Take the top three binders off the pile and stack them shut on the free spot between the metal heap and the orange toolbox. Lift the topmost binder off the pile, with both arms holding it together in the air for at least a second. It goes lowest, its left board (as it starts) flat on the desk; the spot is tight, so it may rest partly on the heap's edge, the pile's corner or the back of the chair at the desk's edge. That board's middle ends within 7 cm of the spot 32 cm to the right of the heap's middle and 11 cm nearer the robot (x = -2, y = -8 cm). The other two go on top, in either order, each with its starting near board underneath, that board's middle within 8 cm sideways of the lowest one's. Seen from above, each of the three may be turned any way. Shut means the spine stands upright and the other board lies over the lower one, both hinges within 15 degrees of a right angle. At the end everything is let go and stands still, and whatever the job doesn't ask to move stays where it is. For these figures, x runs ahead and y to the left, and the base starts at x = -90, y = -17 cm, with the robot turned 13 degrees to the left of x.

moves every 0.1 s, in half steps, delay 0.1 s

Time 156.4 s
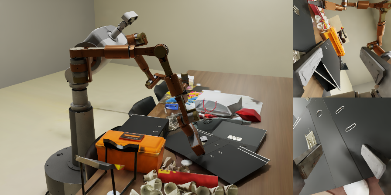C519 R574701613547577543514542410055e516566599 L548668723466501406464408512050e520674857

R486500477513528515500
R486500477513528515500
R486500477513528515500
R486500477512528513500
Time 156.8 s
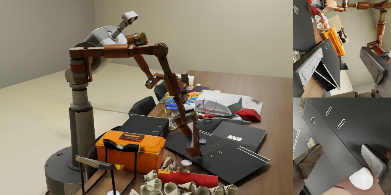C519 R571700608547578541489551415055e515564597 L548668723466501406464408512050e520674857

R491500486506516506500
R492500488506514506500
R491500484510520512500
R491500484509518510500
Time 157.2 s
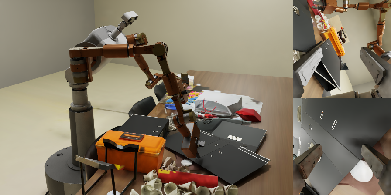C519 R569700605548579539472555421055e514563595 L548668723466501406464408512050e520674857

R491500486507516508500
R492500488507516508500
R493500490506514506500
R493502490506514506500
